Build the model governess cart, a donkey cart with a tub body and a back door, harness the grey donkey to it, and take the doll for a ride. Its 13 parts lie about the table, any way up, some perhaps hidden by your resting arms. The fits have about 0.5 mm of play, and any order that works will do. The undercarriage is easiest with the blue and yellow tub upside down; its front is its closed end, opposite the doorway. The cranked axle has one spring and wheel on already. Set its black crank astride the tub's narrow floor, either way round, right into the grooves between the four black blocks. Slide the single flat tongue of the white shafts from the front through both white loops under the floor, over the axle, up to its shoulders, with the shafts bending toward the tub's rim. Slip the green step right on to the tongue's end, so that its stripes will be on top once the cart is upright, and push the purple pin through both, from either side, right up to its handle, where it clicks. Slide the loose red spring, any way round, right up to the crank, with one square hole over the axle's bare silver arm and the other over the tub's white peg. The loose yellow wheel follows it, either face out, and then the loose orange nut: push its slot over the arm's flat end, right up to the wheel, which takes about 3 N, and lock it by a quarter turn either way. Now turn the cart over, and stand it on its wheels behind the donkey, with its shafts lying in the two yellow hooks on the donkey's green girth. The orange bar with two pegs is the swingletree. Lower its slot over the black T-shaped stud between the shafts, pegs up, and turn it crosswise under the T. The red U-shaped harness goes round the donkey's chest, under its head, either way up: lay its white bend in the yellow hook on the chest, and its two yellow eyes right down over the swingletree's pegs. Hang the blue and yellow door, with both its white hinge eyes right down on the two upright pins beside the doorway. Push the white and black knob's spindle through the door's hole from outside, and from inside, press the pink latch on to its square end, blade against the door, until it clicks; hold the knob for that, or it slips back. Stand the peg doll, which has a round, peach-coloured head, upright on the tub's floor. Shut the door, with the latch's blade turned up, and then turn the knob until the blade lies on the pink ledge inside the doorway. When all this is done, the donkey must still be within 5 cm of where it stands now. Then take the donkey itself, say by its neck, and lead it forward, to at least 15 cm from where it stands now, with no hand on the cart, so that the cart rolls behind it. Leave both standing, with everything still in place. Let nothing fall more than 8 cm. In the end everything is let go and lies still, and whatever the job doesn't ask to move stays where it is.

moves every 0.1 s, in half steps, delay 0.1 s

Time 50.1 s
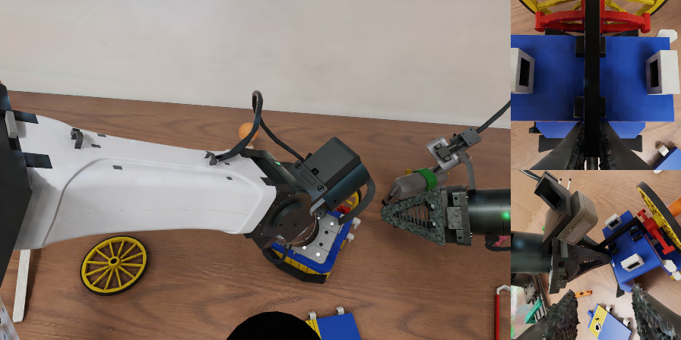C545 R550594322418547532556558559039 L525619328528586542585498447008

L500500500
hold
hold
L500488498
L500476498500500500492
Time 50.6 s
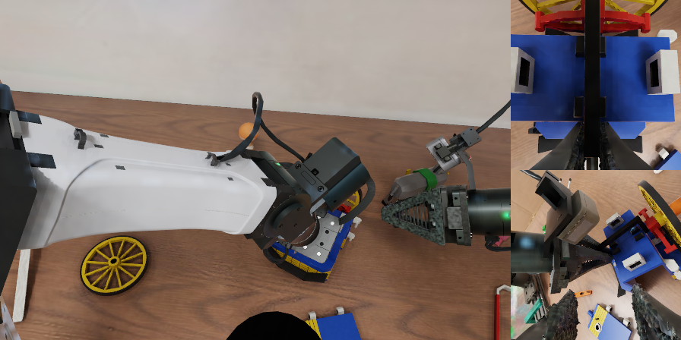C545 R550594322418547532556558559039 L525619329528586543585498447008

L502476500
L504478502
L506480501
L506480501
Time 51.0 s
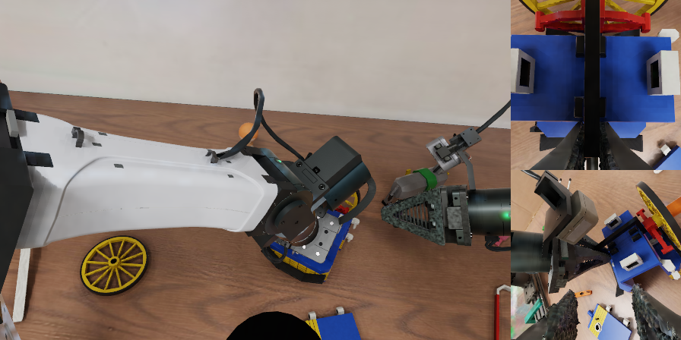C545 R550594322418547532556558559039 L525619328527587542585500447008

L506478501
L506480501
L506480503
L506480503501500494492
L506480503501500494492
